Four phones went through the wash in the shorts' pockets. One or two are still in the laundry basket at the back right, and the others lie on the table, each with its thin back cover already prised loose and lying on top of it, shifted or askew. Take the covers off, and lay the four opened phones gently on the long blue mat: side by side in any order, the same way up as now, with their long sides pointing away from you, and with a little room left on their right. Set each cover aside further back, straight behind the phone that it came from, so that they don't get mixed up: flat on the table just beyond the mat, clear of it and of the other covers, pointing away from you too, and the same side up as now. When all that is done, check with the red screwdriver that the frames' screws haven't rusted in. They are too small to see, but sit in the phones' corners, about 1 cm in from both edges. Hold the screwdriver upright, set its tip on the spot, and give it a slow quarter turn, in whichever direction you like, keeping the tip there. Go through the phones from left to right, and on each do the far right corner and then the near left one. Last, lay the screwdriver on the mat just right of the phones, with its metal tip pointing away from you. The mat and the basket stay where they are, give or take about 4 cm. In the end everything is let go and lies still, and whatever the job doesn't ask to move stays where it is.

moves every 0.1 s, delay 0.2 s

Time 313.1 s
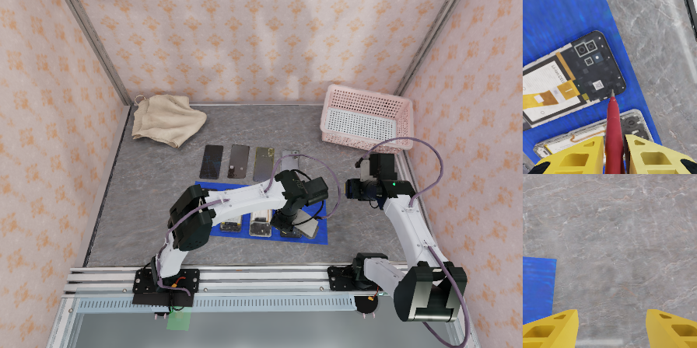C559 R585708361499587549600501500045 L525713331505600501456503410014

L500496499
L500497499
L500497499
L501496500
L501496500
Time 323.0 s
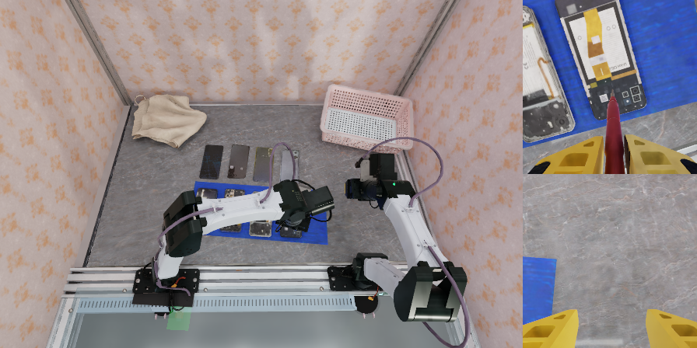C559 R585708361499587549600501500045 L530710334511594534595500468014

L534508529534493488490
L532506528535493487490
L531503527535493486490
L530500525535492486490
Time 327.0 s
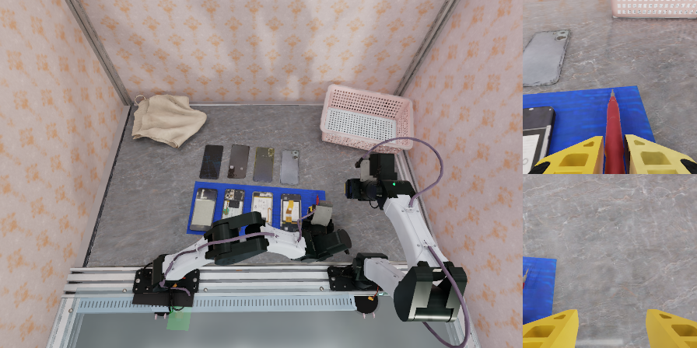C559 R585708361499587549600501500045 L554727351514530594599500485014

L498497498503498498490
L498500498503499498490
L497503498503499499490
L497505498503499499490
L496508498503498500490
L496510498502499501490
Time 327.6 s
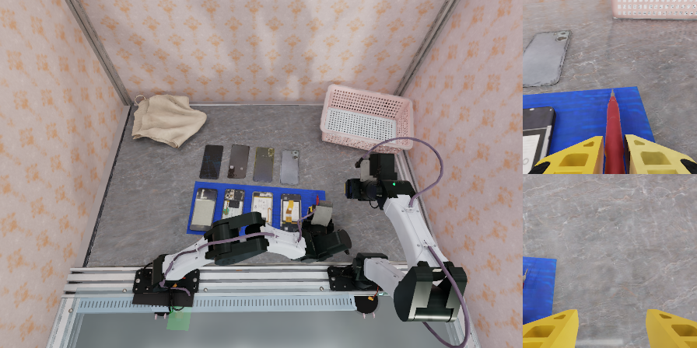C559 R585708361499587549600501500045 L554728351514530594599500485014

L496509498
L496507498
L496507498502499500490
L496508498
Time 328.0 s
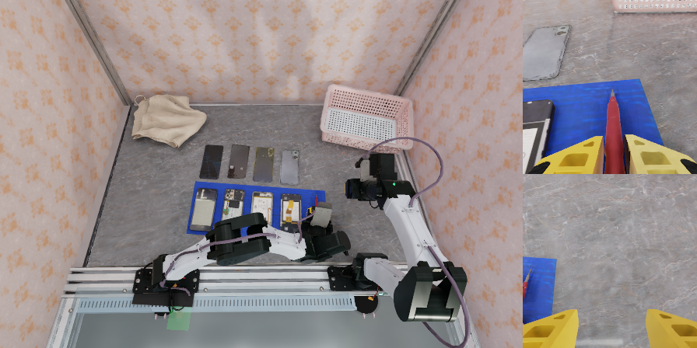C559 R585708361499587549600501500045 L553730351514530594599502485014

L496510498502499501490
L495512498
L500500500500500500490
hold
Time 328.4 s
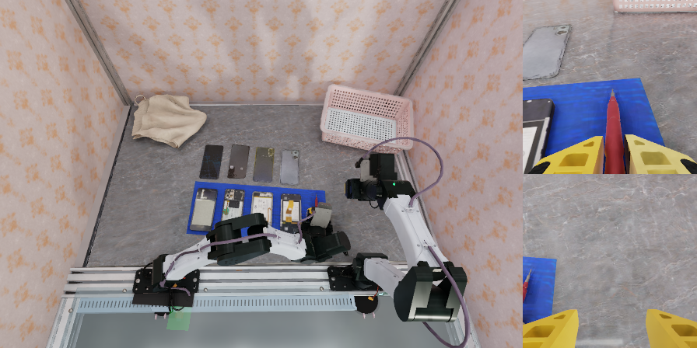C559 R585708361499587549600501500045 L553731351513530595599501486014

hold
hold
L500500500500500500514
L500501500500500500512
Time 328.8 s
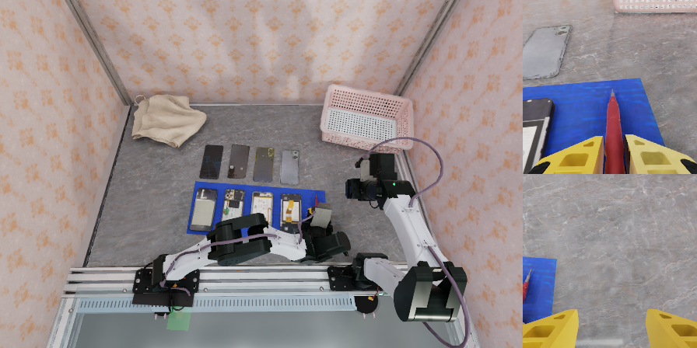C559 R585708361499587549600501500045 L553731351513529595599501486014

L500500500500500500510
hold
hold
hold
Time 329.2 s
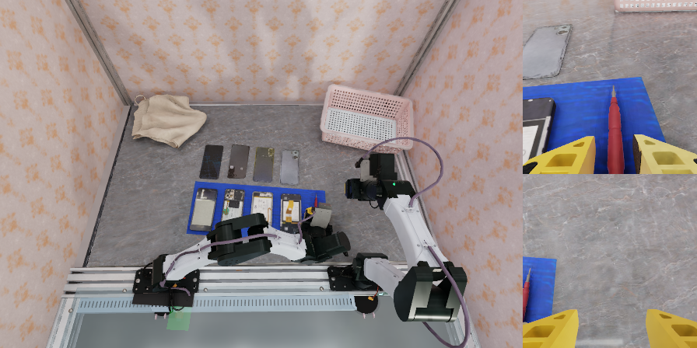C559 R585708361499587549600501500045 L553731351513530595599503486025

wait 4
L503488500500500497500
L504477501501500495500
L505463501501500492500
L506449501501500490500
L500439496500502492540
L495432490499503495540
L489433483499503497537
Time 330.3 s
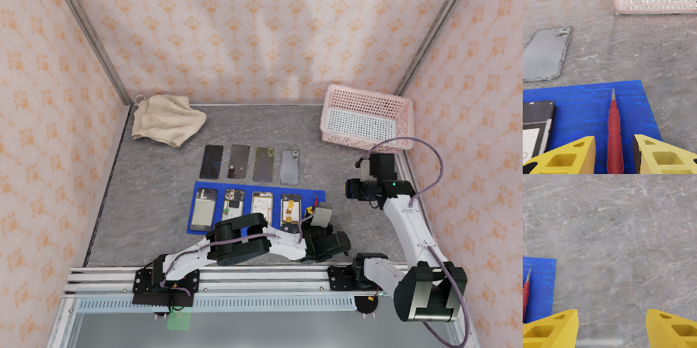C559 R585708361499587549600501500045 L553727351514529595599501486043

L484443476499504500517
L482461478500501502509
L480473484501497502500
L482487492501496503500
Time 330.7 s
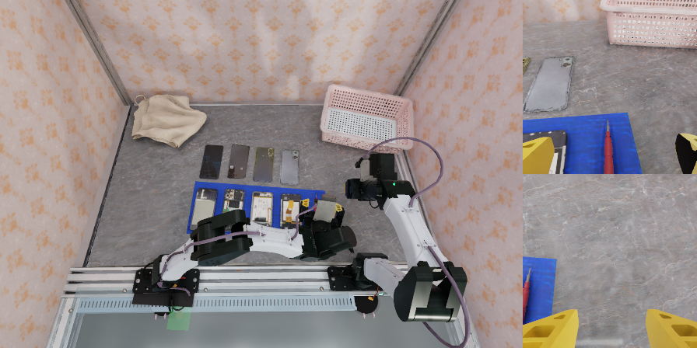C559 R585708361499587549600501500045 L553708346518529594598496482080

L484492497501496503500
L488491499502496501500
L491492499502497500500
L492493499503497500500
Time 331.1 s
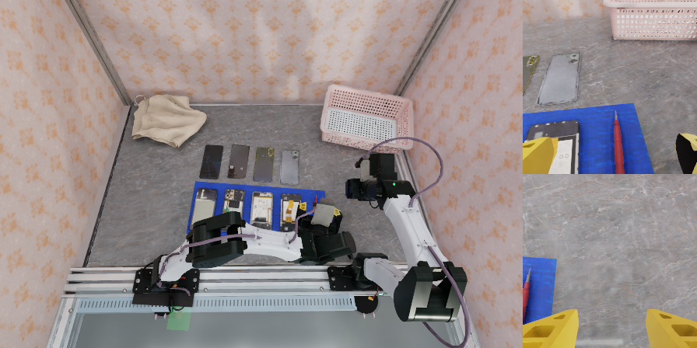C559 R585708361499587549600501500045 L550709344516531594599500483080

L493495499503498501500
L493495499503498501500
L493495499502498501500
L493495499502498501500
L493495499502498501500
L494495499503498501500
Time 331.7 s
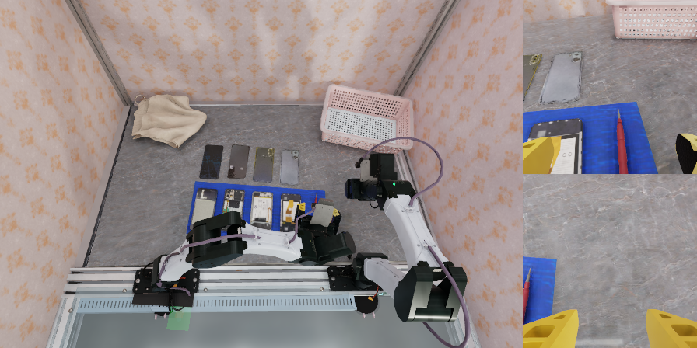C559 R585708361499587549600501500045 L549710344515531594599501484080

L494494499503498501500
L495495499
L495495499
L496495499
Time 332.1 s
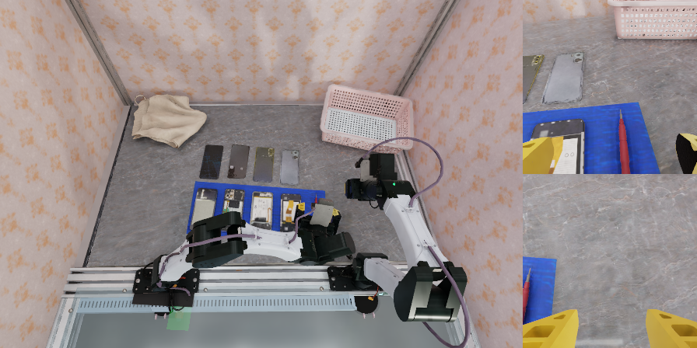C559 R585708361499587549600501500045 L549709344514531594599501485080

L496496499
L496496499
L496496499
L496496499
L496496499
L496496499
L497497499
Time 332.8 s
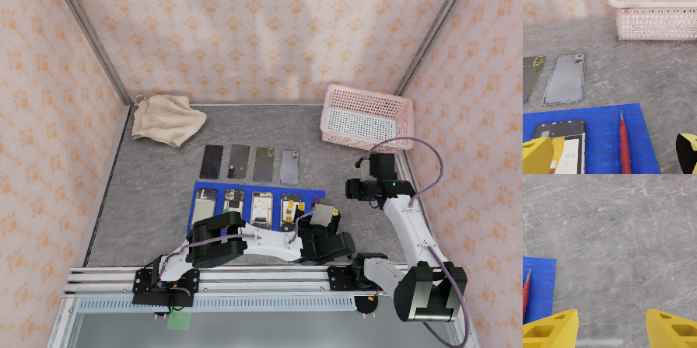C559 R585708361499587549600501500045 L549709344514530594599501485080

L497498499
L497498500
L497498500
L498498500
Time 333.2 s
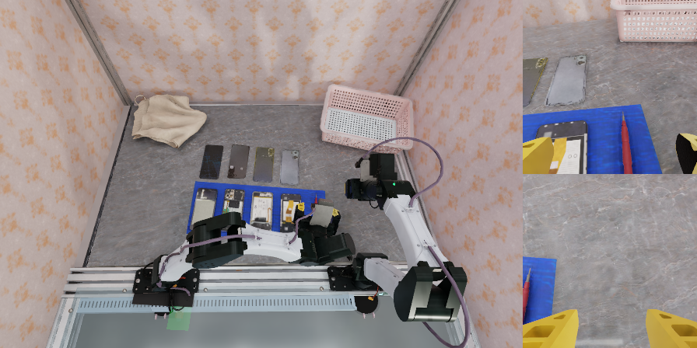C559 R585708361499587549600501500045 L548709344513529595599502486080

L498498500
L498498500
L498498500
L498498500
L498498500
L498498500
L498498500
L499498500
L499497500
L500496500
L500496500
L500496500
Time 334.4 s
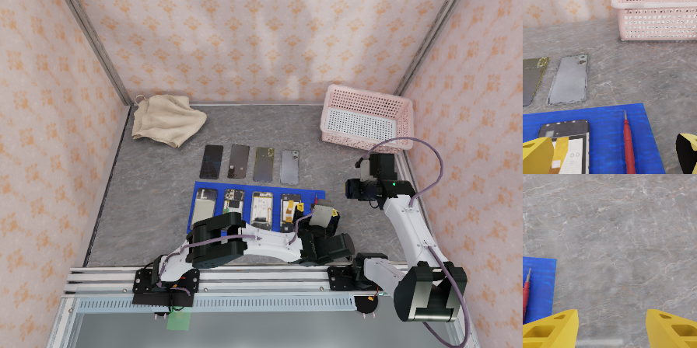C559 R585708361499587549600501500045 L548709344513529595599503486080

L500496500
L500496500
L500496500
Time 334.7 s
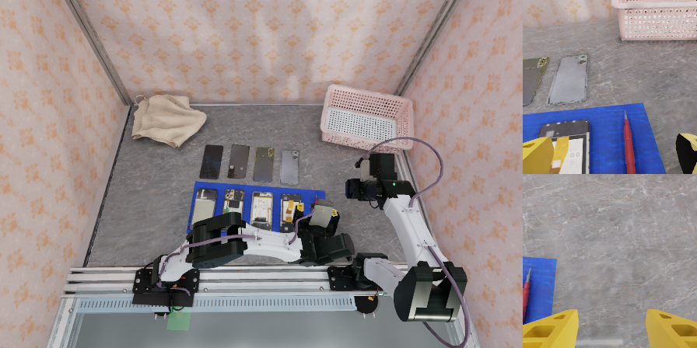C559 R585708361499587549600501500045 L548709344513529595599503486080

done
